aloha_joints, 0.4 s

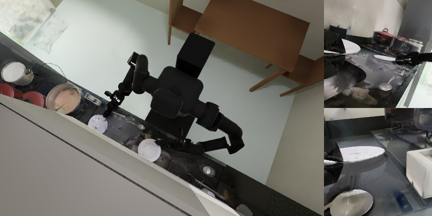R joints 50 -26 -19 -111 -132 -7 0, 302 -500 36, 86 -23 -46, -43 17 -89, 3. L joints 5 61 -42 -117 -46 -21 9, 278 15 129, 36 -92 -19, -33 6 -94, 4. Camera 280 71 1357, -22 -12 -97, -47 88 0
[0.096, 1.064, -0.729, -2.037, -0.811, -0.372, 0.161, 0.04, 0.873, -0.450, -0.329, -1.945, -2.297, -0.117, 0.005, 0.03]

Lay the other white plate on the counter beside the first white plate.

[0.108, 1.058, -0.718, -2.035, -0.810, -0.376, 0.158, 0.00, 0.867, -0.440, -0.335, -1.942, -2.282, -0.103, -0.003, 0.00]
